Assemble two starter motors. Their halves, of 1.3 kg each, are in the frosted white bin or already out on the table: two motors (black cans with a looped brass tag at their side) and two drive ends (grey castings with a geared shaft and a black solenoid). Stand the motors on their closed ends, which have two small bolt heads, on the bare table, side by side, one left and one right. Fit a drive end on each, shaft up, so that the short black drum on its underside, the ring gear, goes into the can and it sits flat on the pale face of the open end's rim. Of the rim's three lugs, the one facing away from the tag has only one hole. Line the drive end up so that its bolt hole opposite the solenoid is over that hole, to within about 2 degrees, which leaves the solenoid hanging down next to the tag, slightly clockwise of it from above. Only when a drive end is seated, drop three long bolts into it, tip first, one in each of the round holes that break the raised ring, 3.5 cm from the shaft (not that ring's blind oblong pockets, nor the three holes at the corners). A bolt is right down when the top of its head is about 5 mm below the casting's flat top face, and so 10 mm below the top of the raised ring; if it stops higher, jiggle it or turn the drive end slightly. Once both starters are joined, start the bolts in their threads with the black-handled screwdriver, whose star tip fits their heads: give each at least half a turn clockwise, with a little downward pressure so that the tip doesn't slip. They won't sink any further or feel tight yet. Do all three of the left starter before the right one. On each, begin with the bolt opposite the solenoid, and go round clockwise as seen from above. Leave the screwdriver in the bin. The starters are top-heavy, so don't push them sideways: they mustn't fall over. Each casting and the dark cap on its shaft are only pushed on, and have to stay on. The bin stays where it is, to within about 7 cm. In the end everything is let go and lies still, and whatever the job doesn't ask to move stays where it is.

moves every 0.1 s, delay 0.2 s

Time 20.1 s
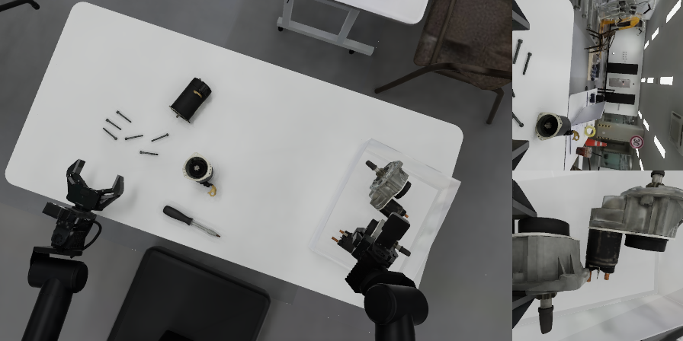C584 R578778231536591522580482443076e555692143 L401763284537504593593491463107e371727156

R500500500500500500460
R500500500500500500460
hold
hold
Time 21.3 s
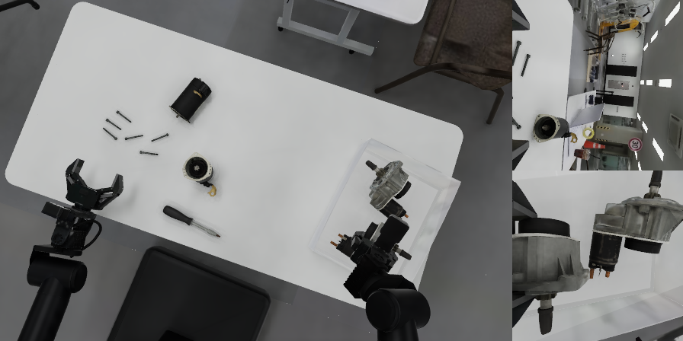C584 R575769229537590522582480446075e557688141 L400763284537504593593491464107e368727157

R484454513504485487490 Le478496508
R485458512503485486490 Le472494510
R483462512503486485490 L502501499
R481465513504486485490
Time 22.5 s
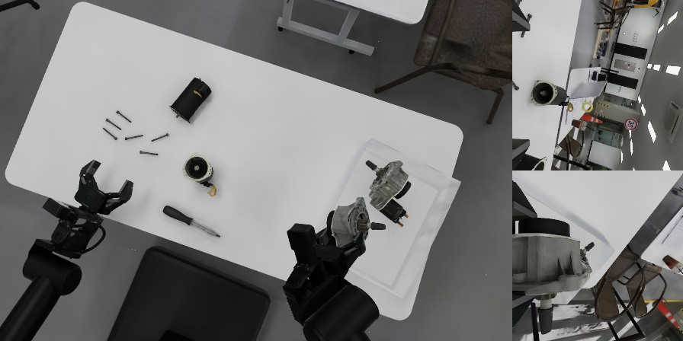C584 R549737239555560559576436494075e559684142 L413758280553504585582471451104e354723162

R473491512506486487490 L538485488484519484493
R474492512506487486490 L536485489484519485495
R473491512507487485490 L535485489482519487493
R473489514508487485490 L534487489481519488495
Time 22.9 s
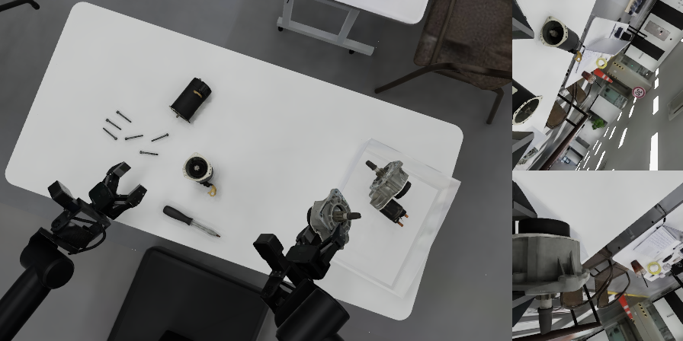C584 R538735243552546572562422505075e557689144 L429751274576502565553440440095e347721168

R473489513507487485490 L534486489481519490500
R472489513507487485490 L534489490479520492500
R471489514508487485490 L534489490478520494500
R470489514509487485490 L535489491478519496500
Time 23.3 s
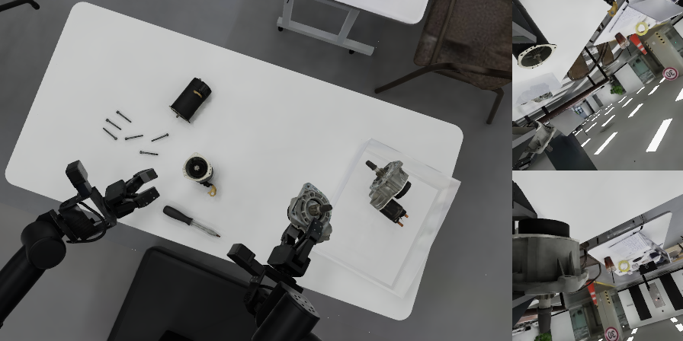C584 R527735247544531584544411510075e555691149 L444744268591500540522416450090e345720180

R469489515509487485490 L537489490478519498500
R468488515509488485490 L539489490478519499500
R465487516509488484490 L539490490481518501500
R463486517510488484490 L538492491483516503500
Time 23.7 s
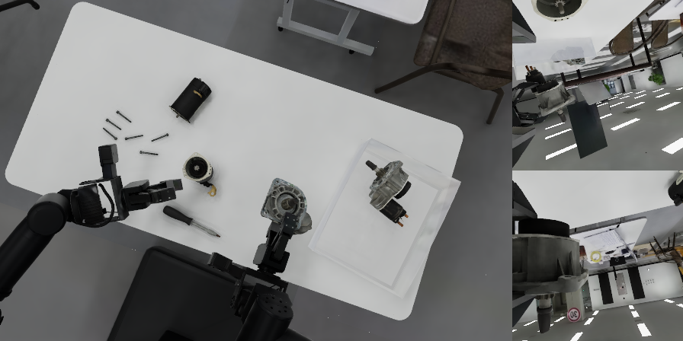C584 R514736250532517593523403510075e552692157 L459736263599498512501403478090e350721196

R467485516509491487490 L534496494488510504500
R472485514508493490490 L531501495494506504500
R484485511507496494490 L516507496497503504500
R495485508506499498490 L503510498498501505500
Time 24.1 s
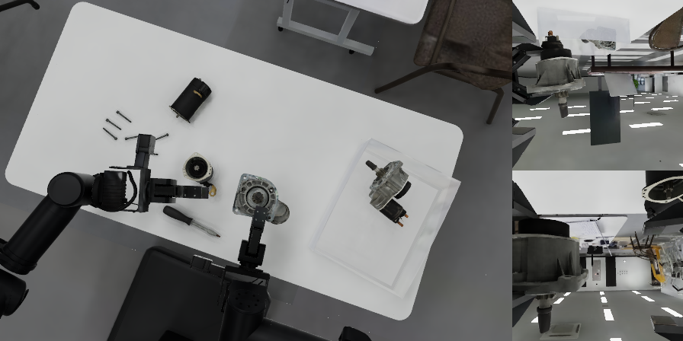C584 R500736254520507598504400506075e547694167 L475730259600496494496400498090e361721209

R502485506506500499490 L496513500499500505500
R501485506506500499490 L496513500499500505500
R501485506505500499490 L496512500499500505500
R501485505505500499490 L496512500499500505500
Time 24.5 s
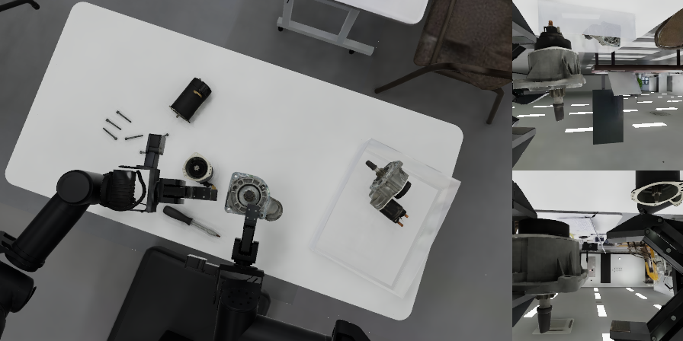C584 R497736255518505598501400505075e545694170 L478729259600496492496400499090e365722211

R500489504504500499490 L496509500499500503500
R500494503 L498505500
R500497502 L499503500
R500497501 L499502500
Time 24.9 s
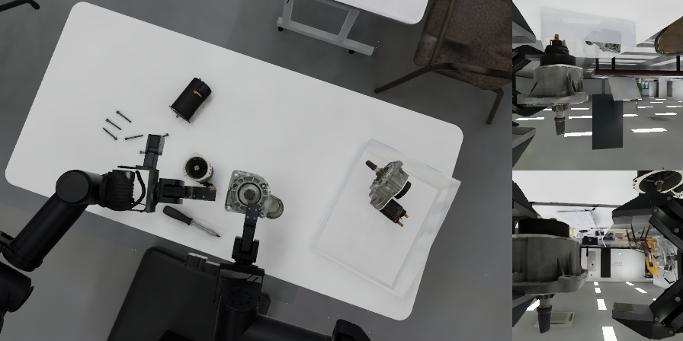C584 R497733256518501598500400501075e546694170 L477731258600499492499400500090e364721211

hold
hold
hold
hold
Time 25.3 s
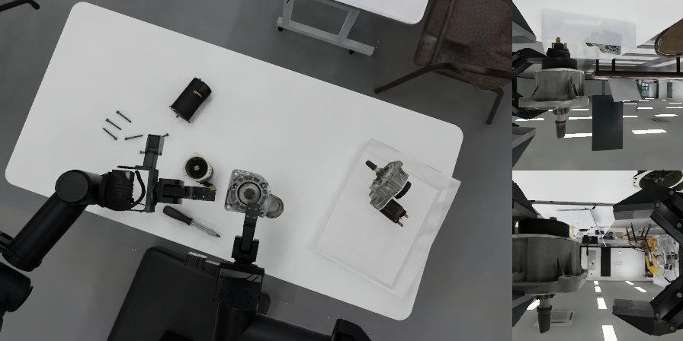C584 R497732257518500598500400500075e545694171 L477732258600500492500400500090e364721211

L514502500500501501500
L527503501
L533499499500502499495
L531498498500502499495
L524497498
L518497498
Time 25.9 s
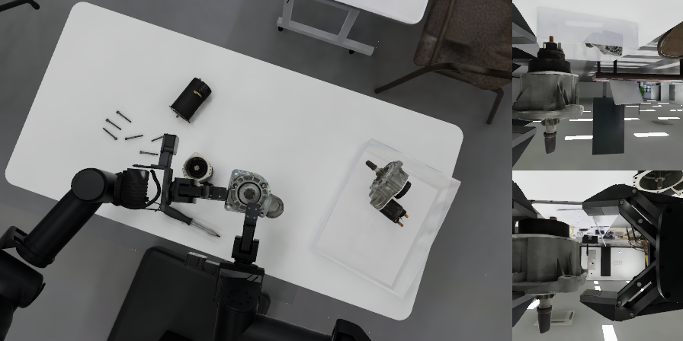C584 R497732257518500598500400500075e545694171 L487734258600501491501400501087e371722214

L509499499500500500460
L503499499500500500460
L500501500500500500460
L500501500500500500460
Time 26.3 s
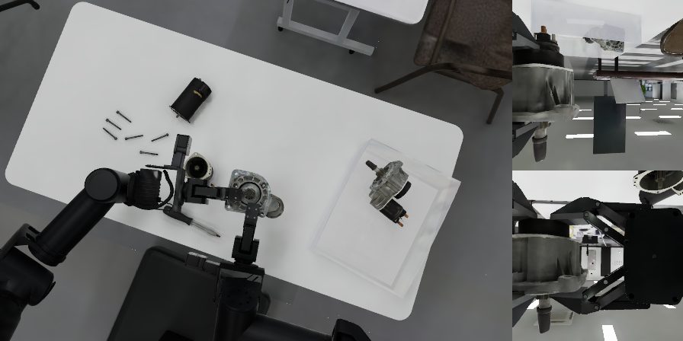C584 R497732257518500598500400500075e545694171 L493733258600500490500400501075e375722215

L500501500500500501460
hold
hold
hold
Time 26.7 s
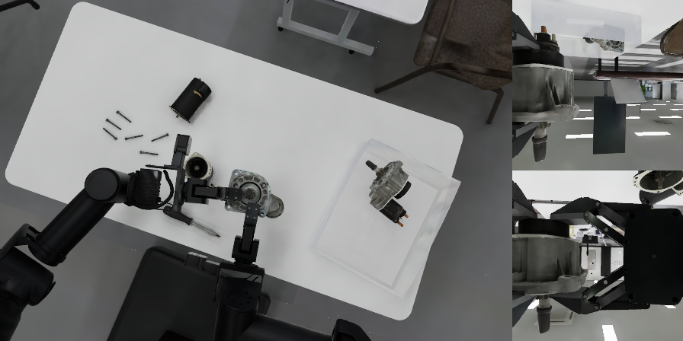C584 R497732257518500598500400500075e545694171 L493733258600500490500400501075e375722215

hold
R500501500500500500518
R500501500500500500518
R500503500500500500515
R500506499 L500497503
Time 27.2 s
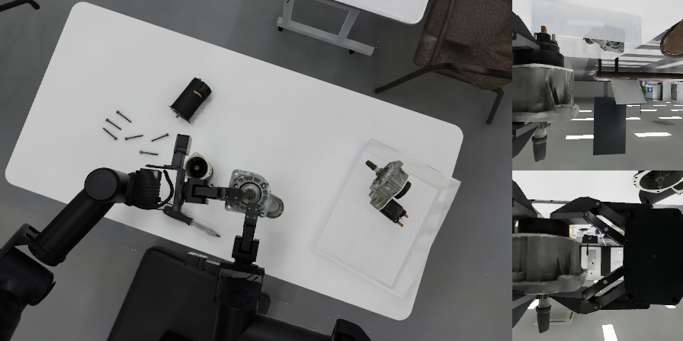C584 R497732257518500598500400500083e545694171 L493733257599501490501400501075e375722215

R499506495 L500496504
R499506491 L500496503
R498507485 L500496503
R497507480 L500496503
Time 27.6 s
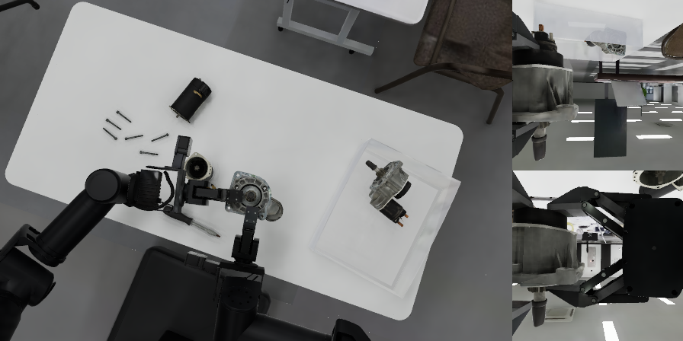C584 R497731257518498598500400498093e545695170 L493734257599502490502400501075e375722214

R496511475496500501500 L500493501
R497514471495500501500 L502489499500500496490
R499517470495500501500 L502489499500500496490
R502518471495499502500 L502492499
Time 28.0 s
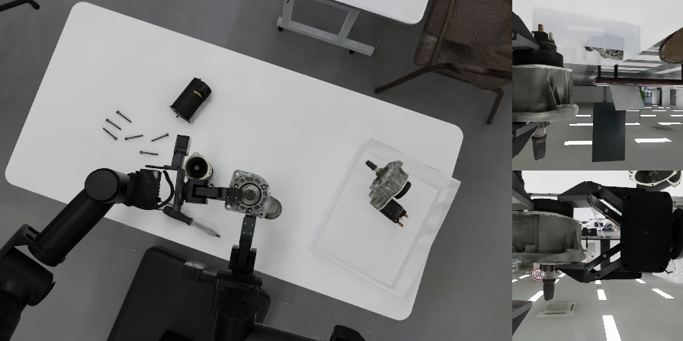C584 R495729250518495598500400495092e546696167 L492736258599504491504400501075e375722215

R507520479495494509500 L501496499
R511520487496489514500 L501497499
R517518492496486517500 L501498500
R519519494495484520500
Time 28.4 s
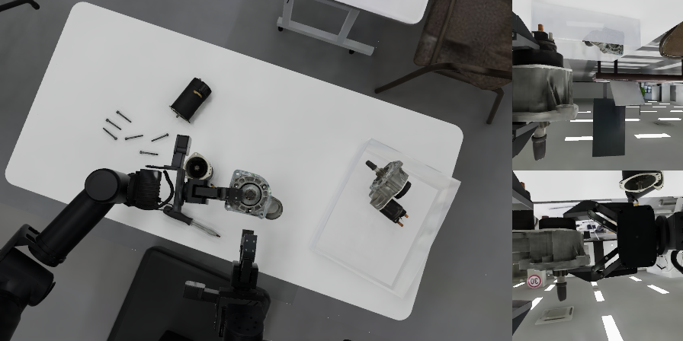C584 R495730243511495599511401494092e551693160 L492734258600501491501400501075e375722214

R522519495493484520500
R522519496492484520500
R521518497491484521500
R521518498490484521500
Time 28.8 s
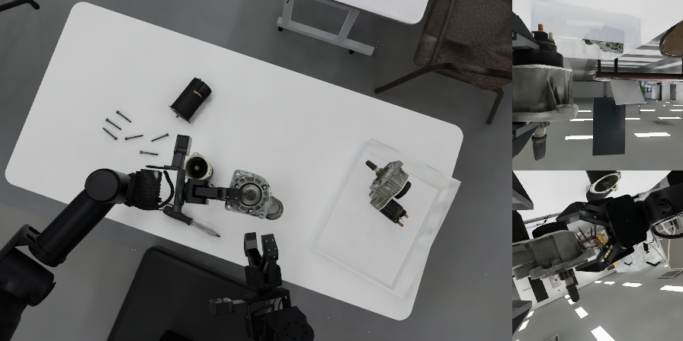C584 R499732242485496599542409503092e561678149 L493733258600501491501400501075e376722214

R521517498489485520500
R520517499488485520500
R517516500486484520489
R516516500485484519489
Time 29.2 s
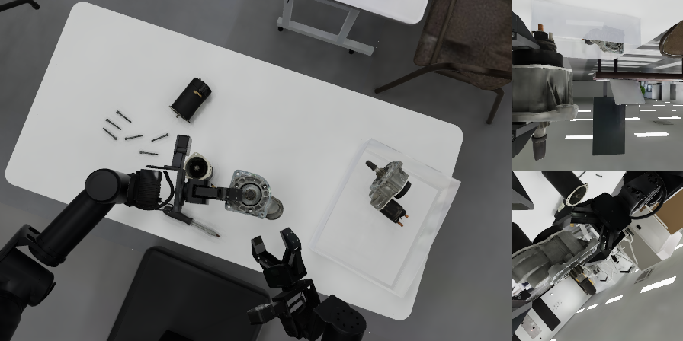C584 R505734242461497592565429526092e562675146 L493733258600501491501400501075e376722214

R516516500484484518484
R515517499483483518490
R515517498483483516487e487521517
R514518497482483515491e489518510
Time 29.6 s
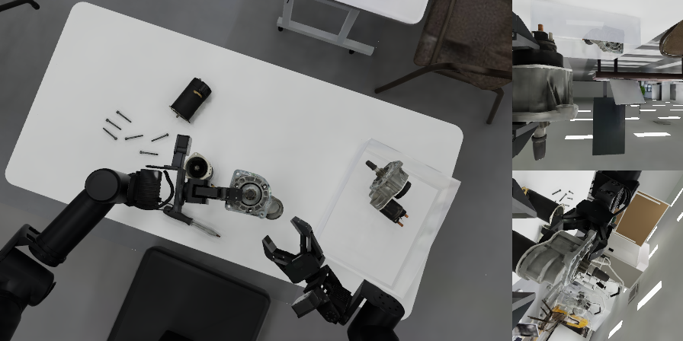C584 R510735243439498579572458555077e559680154 L493733258600501491501400501075e376722214

R515515497481484515488
R515514497480483515492
R513513501484487511495
R509510506489491509500
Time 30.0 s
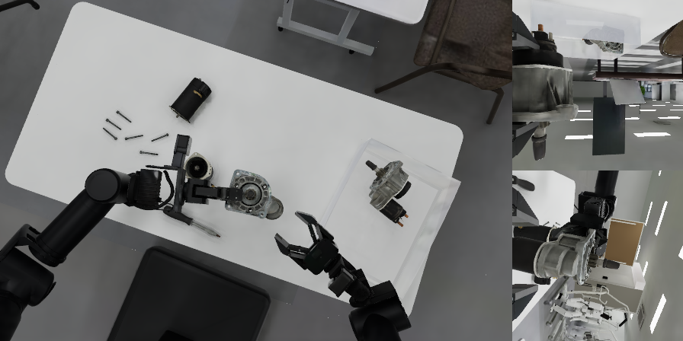C584 R514738244423500564563485576062e555685160 L493733258600501491501400501075e376722214

R504508504495497504500
R502507499
R503507496
R503506496
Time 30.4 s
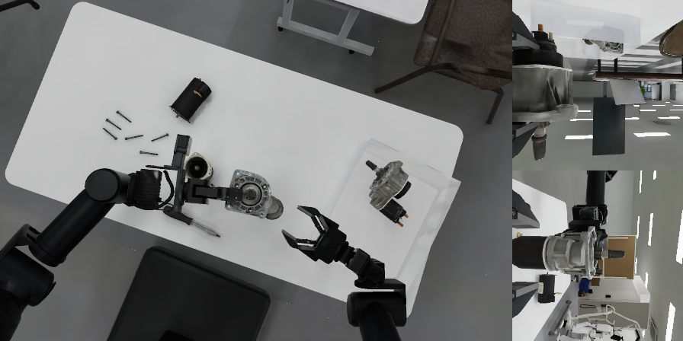C584 R517740247417499555555499583060e553687162 L493733258600501491501400501075e376722214

R502506496
R502506496
R502505496
R501503498
hold
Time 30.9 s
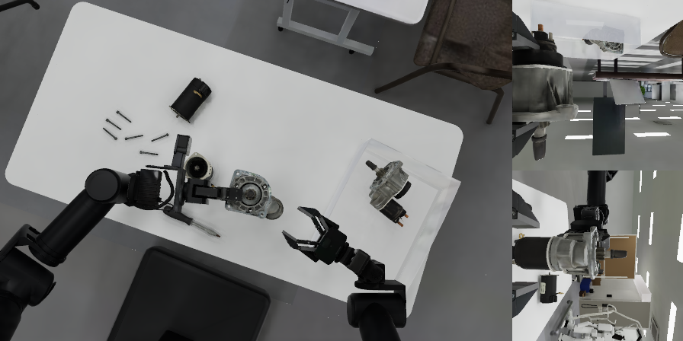C584 R517741246417500556556500583060e553688162 L493733258600501491501400501075e376722214

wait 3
R491501505499501500500
R482502511499502501500
R474500515
R473500516499501501500
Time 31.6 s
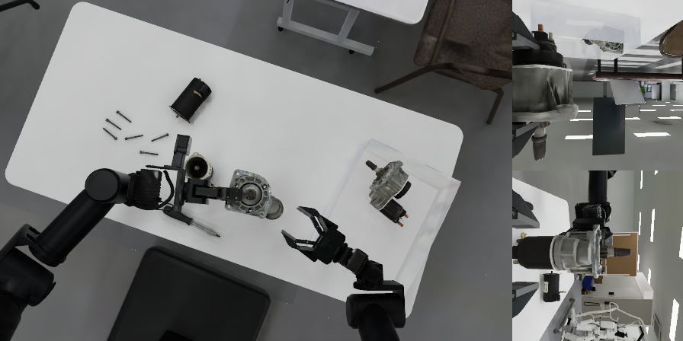C584 R516742247418500557557502582060e553688163 L493733258600501491501400501075e376722214

R477499515
R481499512
R486499509
R489499507
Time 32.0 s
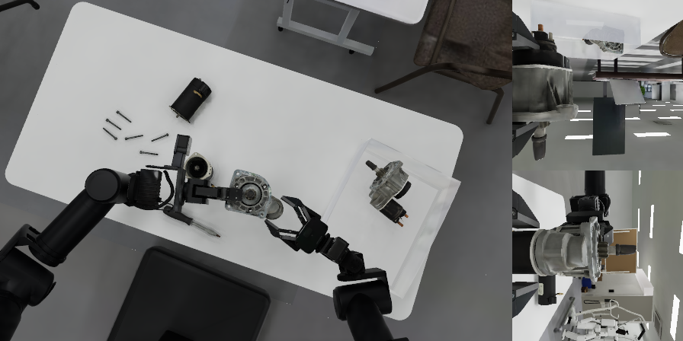C584 R506743253419500559559503581060e551688167 L493733258600501491501400501075e376722214

R494499504500500500490
R497499501500500500490
R499497500500500500493
R500495501
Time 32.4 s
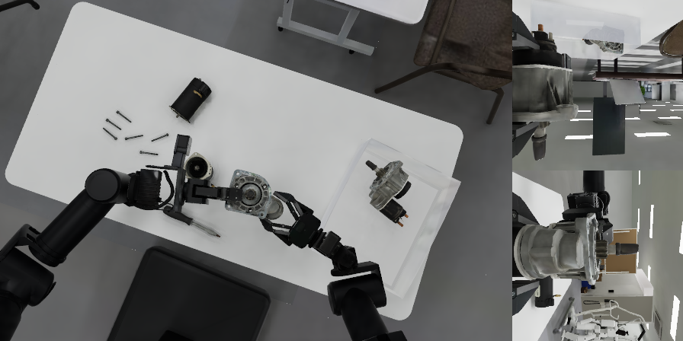C584 R503742255419500558558504581054e550688169 L493733258600501491501400501075e376722214

R501496501
R501498501
R501498501501500500460
R501498501501500500460
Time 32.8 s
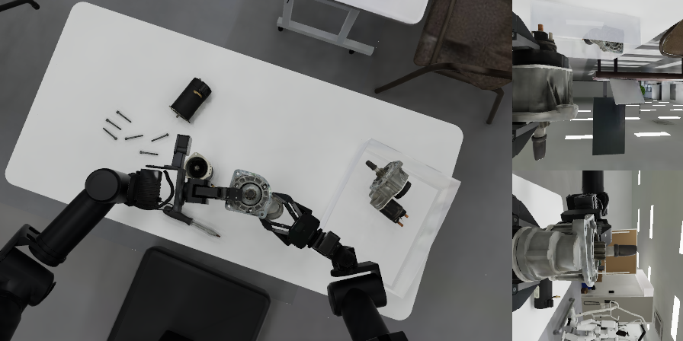C584 R502742255419500558558504581050e550688169 L493733258600501491501400501075e376722214

R501498501501500500460
R501499501501500500460
R500499501500500500460
hold
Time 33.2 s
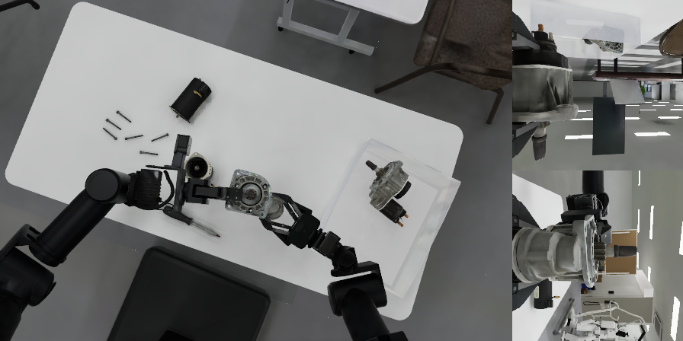C584 R502742255419500558558504581048e550688169 L493733258600501491501400501075e376722214

hold
hold
hold
L499501499500500501519
L499502499500500501519
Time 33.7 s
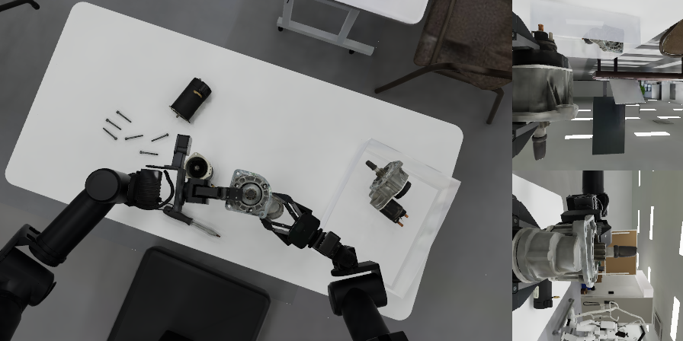C584 R503741255418500558558503582048e550688169 L493733258600500491500400501075e376722214

L500504500500500501516
R501497501 L499509501500500502505
R501496501 L495510501
R500497500 L492510501
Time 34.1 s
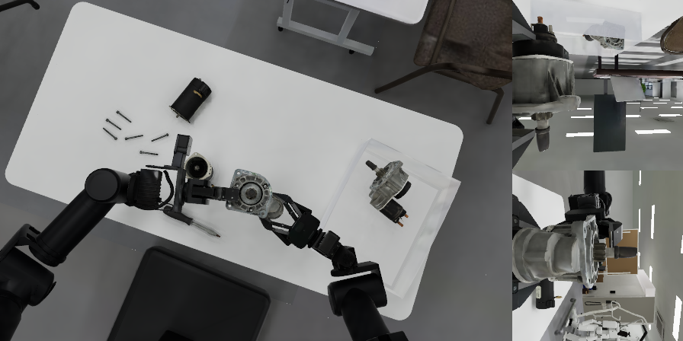C584 R502742255419501558558504581048e550688169 L493732258600499490499400501092e375722215

R500497501 L486510502
R500497501 L481510502
R499497501 L476511502
R499497501 L473512502
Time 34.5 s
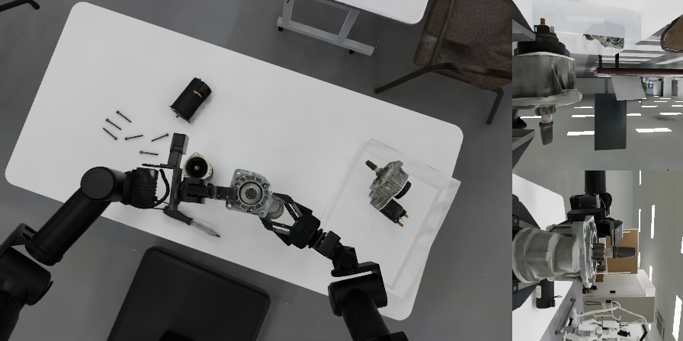C584 R503742255419501558558504581048e550688169 L490731258599498490498400501093e373721215

R493500504501507500490 L471512503501500503500
R486503507501514500490 L471512503501501504500
R482506504500515500490 L467513508507506507488
R481506503500515500490 L464513512512510508488
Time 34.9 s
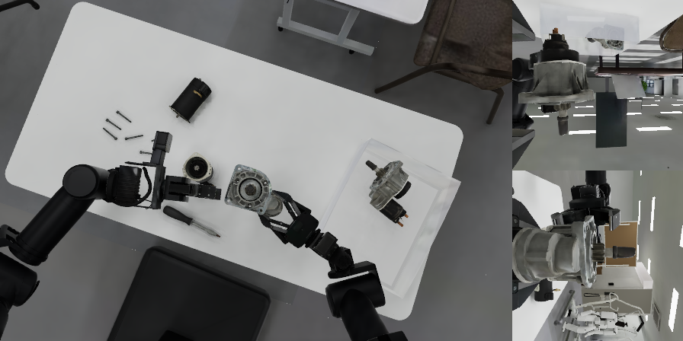C584 R502742257422500563563503578048e550687169 L481731259599498489498400500093e367720214

R482504503501516500490 L462516521517513510479
R482503503501516500490 L463522522519516511486
R482504502500516500490 L465522524520517512479
R482506501500516500490 L466522522521517512485
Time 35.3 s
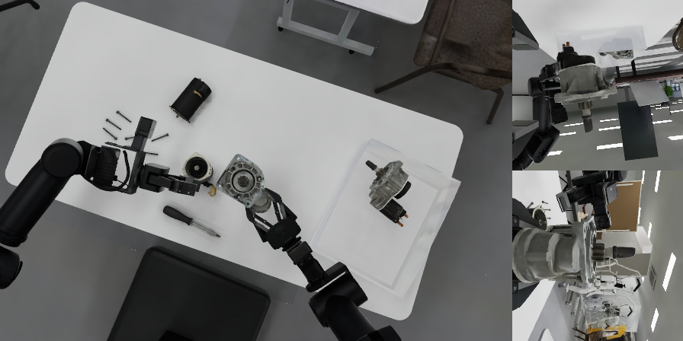C584 R496744260444500583583501556048e549688170 L465735263596509472503402481075e362711225

R481506502500515500490e492513500 L468523520521517512478
R481505503500515500490e490515501 L468524519521517512485
R481504503500517501490 L469523517521518512479
R480505503500516500490 L468523518521518512485
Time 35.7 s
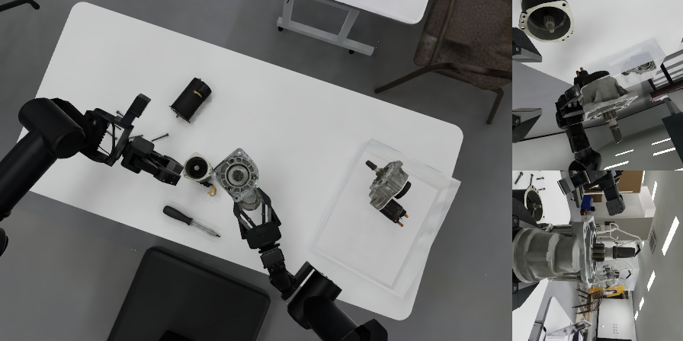C584 R492746262468500595595500532048e546692171 L452741271583531454506413452050e362698238

R476507503501515500490 L469523518521517511479
R476508504501515499490 L468523518521517511485
R478514503500508499490 L468523517521518511491
R481518502500502500490 L468522517521518511500
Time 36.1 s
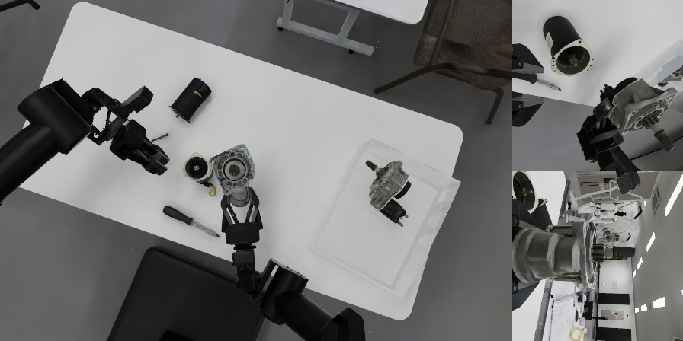C584 R487749265495500600600500505048e539698174 L441748277563556447499432427026e363690243

R490512500 L468522517521517510500
R494504498 L467521517521518510500
R496499499e499504496 L466522517521518510500
R496499499 L467521517520518510500
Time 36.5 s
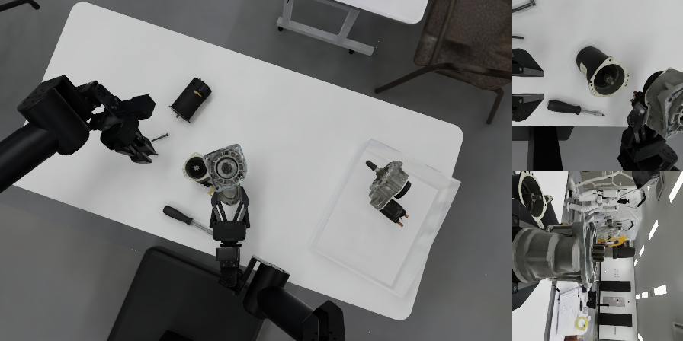C584 R482754266501501600600501499048e533704176 L430755284540578453484455412021e361686244

R496500498 L465523519521518510500
R496500498 L464523520521518509500
R497500499 L461524519520517509500
R498500499 L461525520520517509500
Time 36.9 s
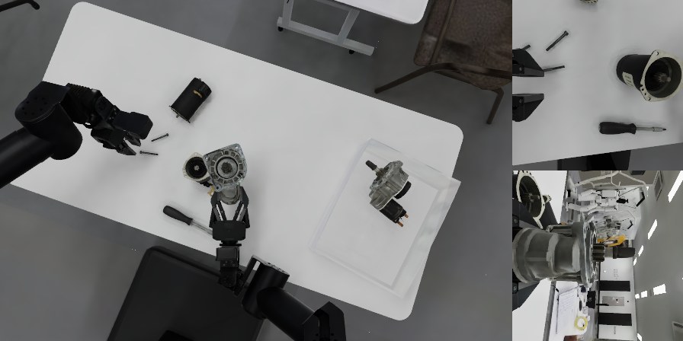C584 R482754266501501600600501499048e533704175 L417763291518594471462479410021e356683243

L463526517517515508500
L465527514514513508500
L474527510508508505500
L482527505503503502500
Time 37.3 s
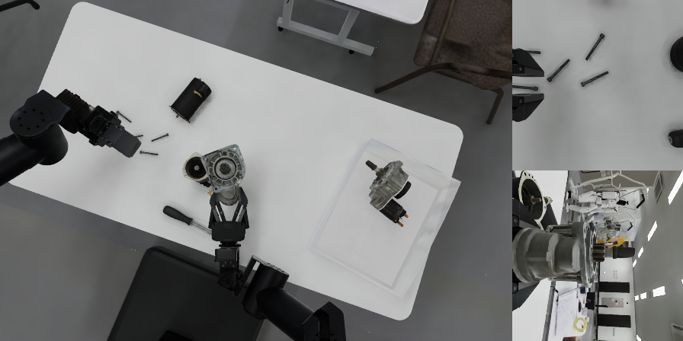C584 R481754266500500600600500500048e533705175 L404771299504600495443498418021e351683241

L489518503
L493510500
L495505501
L495505501
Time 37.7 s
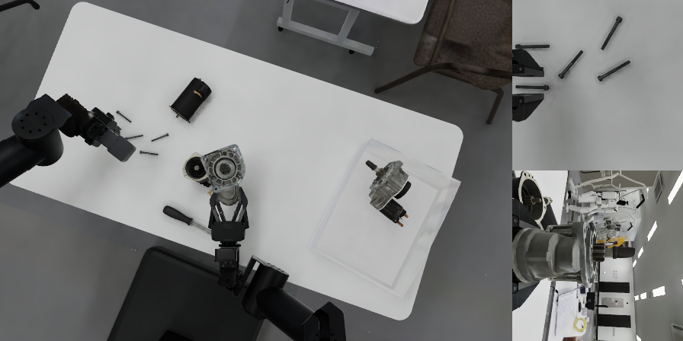C584 R481754266500500600600500500048e533705175 L399777301501600499439500421021e351684241

L495505501
L496504500
L498502500
hold
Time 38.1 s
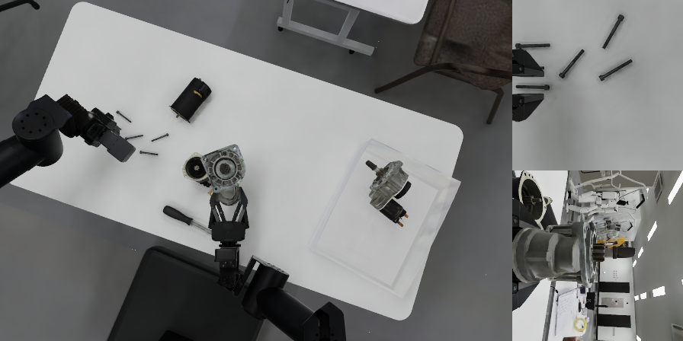C584 R481754266500500600600500500048e533705175 L399778301501600500439500421021e351684241

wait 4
R490500502
R479500503501500499490
R471499504
R470499504
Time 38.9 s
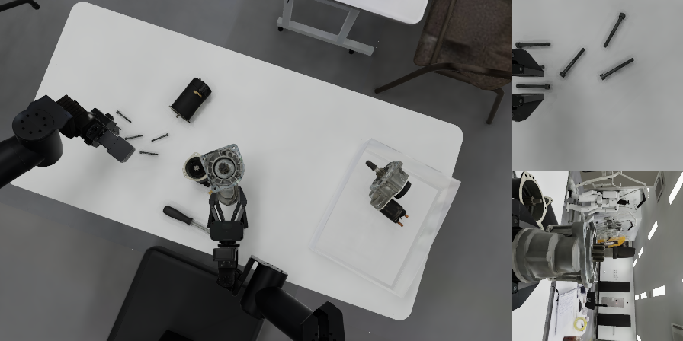C584 R479754266500500600600499500048e531705176 L398778301500600500439500421021e351684240

R472499504501500500490
R471499504e481512501
R475504504e480514497
R481509503
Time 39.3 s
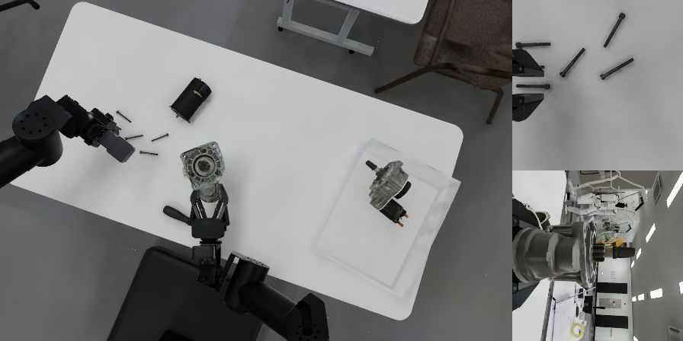C584 R468753268500499600600499500048e524708179 L398778301500600500439500421021e351684240

R489512501
R494511499
R498506499
R498501500
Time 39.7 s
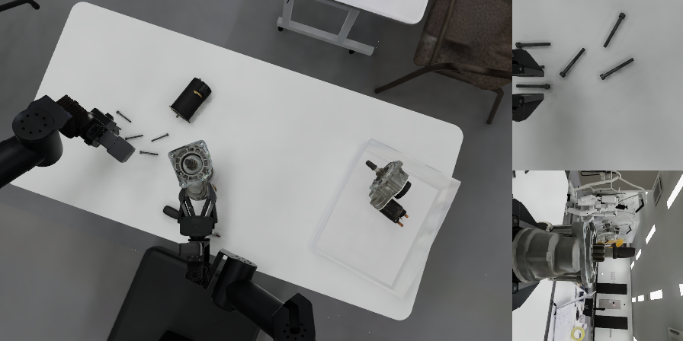C584 R462757269500499600600499500048e518712178 L398778301500600500439500421021e351684240

R497498500
R497498500
R498498500
R498498500
R498499500
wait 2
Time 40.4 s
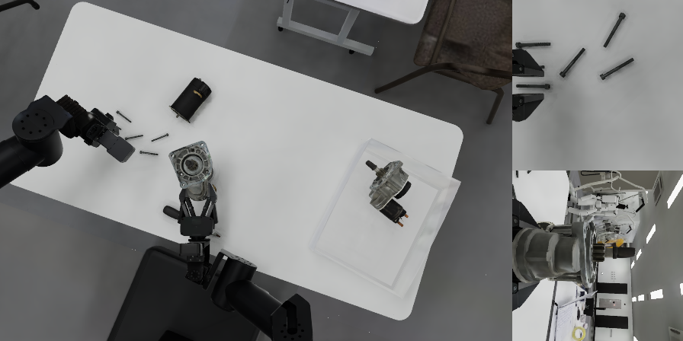C584 R461758269500499600600499500048e517713178 L398778301500600500439500421021e351684240

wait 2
R500502500
R500504500
R499506499
R499507498
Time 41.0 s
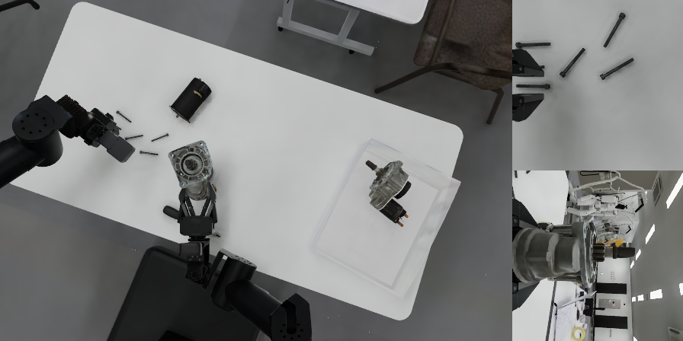C584 R461758269500498600600499500048e517713178 L398779301500600500439500421021e351684240

R499508499e493508491
R499508499e493509490
R502507499
R501508499
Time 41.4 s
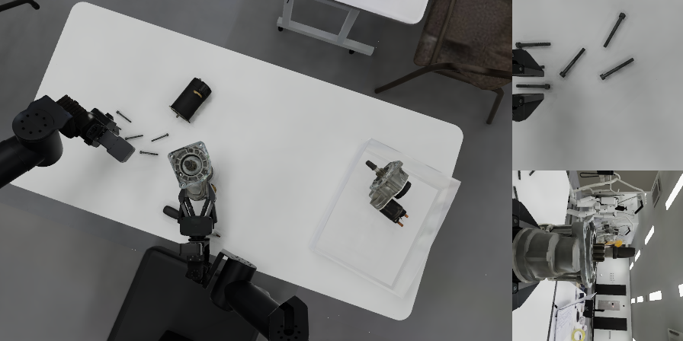C584 R461760269499498600600499501048e515715176 L398779301500600500439500421021e351684240

R500507500
R500505500
R499505499
R499505500e493506493
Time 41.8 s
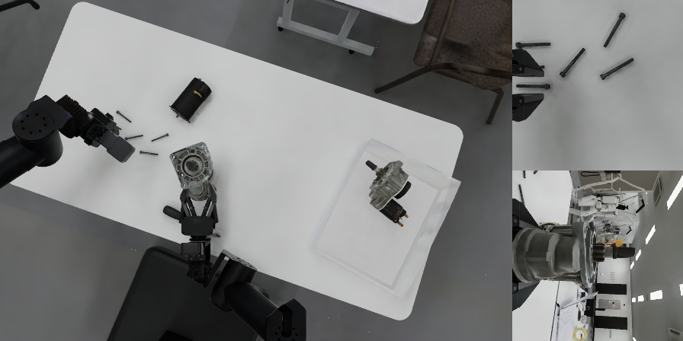C584 R461763269500498600600499500048e513717175 L398779301500600500439500421021e351684240

R500504499e495506493
R501503499
R501503499
R501502499
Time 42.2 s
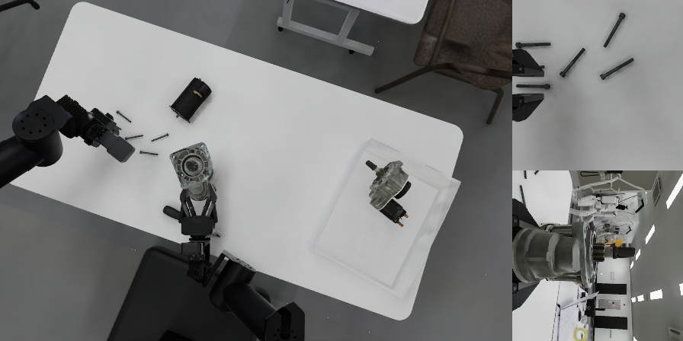C584 R461764269500498600600499500048e512718173 L398779301500600500439500421021e351684240

R501502499
R501502499
R501502499
R501502499
R501503499500500500514 L500509499
R500503500500500500506 L500517498500501500500
R500504500500500500511 L501520497
